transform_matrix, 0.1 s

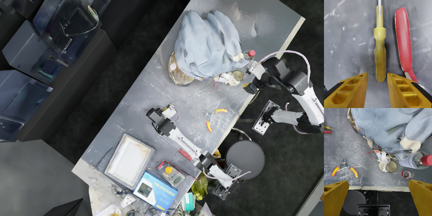R 278 -278 298, 44 1 -90, -2 -100 -2, 94. L 568 103 22, 29 -23 -93, -89 30 -35, 30. Camera 528 134 1356, 3 -5 -100, -85 -53 0
right matrix: 0.896 -0.022 0.444 0.278 -0.029 -1.000 0.008 -0.278 0.444 -0.020 -0.896 0.298; gripper: 0.094
left matrix: -0.355 -0.889 0.290 0.568 -0.927 0.296 -0.230 0.103 0.119 -0.350 -0.929 0.022; gripper: 0.030

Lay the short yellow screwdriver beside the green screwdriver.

right matrix: 0.895 -0.022 0.445 0.278 -0.029 -1.000 0.008 -0.278 0.445 -0.020 -0.895 0.298
left matrix: -0.348 -0.897 0.273 0.564 -0.929 0.289 -0.233 0.097 0.130 -0.335 -0.933 0.014; gripper: 0.029
